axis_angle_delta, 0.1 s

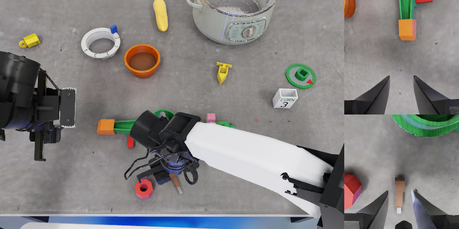R 201 -8 42, 7 2 -100, 45 -89 1, 28. L 271 233 163, 40 -12 -91, -91 -2 -41, 28. Camera 4 -1 706, 46 0 -89, 3 -100 2

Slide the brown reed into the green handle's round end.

right position: 0.2 0.2 -1.2; rotation: 0.93 -0.36 -0.08 0.7; gripper: 2.8
left position: 0.0 0.0 0.0; rotation: 0.50 -0.87 0.01 0.1; gripper: 2.8
